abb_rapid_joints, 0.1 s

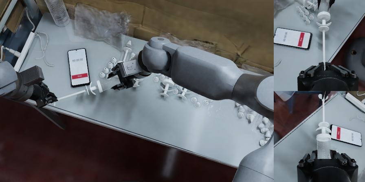R joints -147 -65 90 84 47 -8 -40, 512 43 75, 4 55 -83, 91 33 26, 35. L joints 108 57 -35 -105 -87 13 31, 447 233 91, 10 -27 -96, -94 -34 -1, 6. Camera 145 -50 1063, 32 0 -95, -1 -100 0
T_ROB_R: MoveAbsJ [-147.4,-64.7,90.3,84.5,47.3,-7.7,-39.8], vmax, fine, tool0;
T_ROB_R: g_MoveTo 35.5;
T_ROB_L: MoveAbsJ [108.1,57.3,-35.2,-104.8,-87.0,12.8,30.8], vmax, fine, tool0;
T_ROB_L: g_MoveTo 6.0;

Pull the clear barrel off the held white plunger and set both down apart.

T_ROB_R: MoveAbsJ [-147.2,-64.1,90.1,84.3,47.1,-7.2,-40.1], vmax, fine, tool0;
T_ROB_R: g_MoveTo 0.0;
T_ROB_L: MoveAbsJ [107.7,57.0,-34.7,-105.0,-86.6,12.6,31.0], vmax, fine, tool0;
T_ROB_L: g_MoveTo 0.0;
